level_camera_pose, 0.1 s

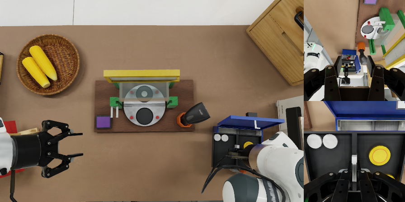R 308 733 -90, 1 100 0, 100 -1 -7, 9. L -213 559 -50, 60 80 4, -6 0 100, 53. Camera 870, -1 99 13, 100 1 0
R577683228501600500600499493009 L447640237560580504494500600053

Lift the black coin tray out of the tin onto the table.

R564682224497600501600503493000 L447640237560580504494500600054
